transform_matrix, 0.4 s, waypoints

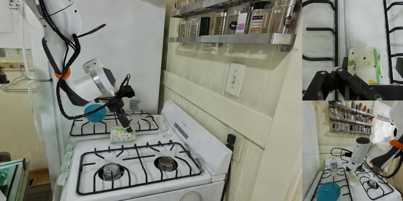R 527 161 74, 46 -13 -88, -22 -97 3, 77. Camera 260 -556 470, 44 84 -32, 89 -45 6
matrix: 0.860 -0.220 0.461 0.527 -0.180 -0.975 -0.131 0.161 0.478 0.029 -0.878 0.074; gripper: 0.077

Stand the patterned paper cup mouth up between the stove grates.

matrix: 0.855 -0.223 0.468 0.512 -0.196 -0.975 -0.106 0.160 0.480 -0.002 -0.877 0.077; gripper: 0.076
